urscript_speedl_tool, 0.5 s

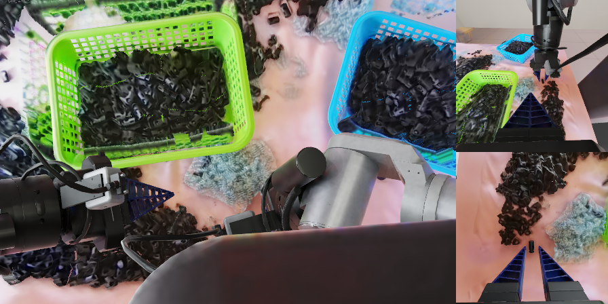R 67 1004 84, -28 95 -9, -30 0 95, 29. L -82 862 109, 87 46 19, 21 0 -98, 0. Camera 1017, 0 98 19, 100 0 0

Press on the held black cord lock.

speedl(in_tool([0.000, 0.001, 0.000, -0.01, -0.02, 0.00]), a=5) # right
rq_move(255) # right
speedl(in_tool([0.000, 0.000, 0.000, 0.00, 0.00, 0.00]), a=5) # left
rq_move(255) # left
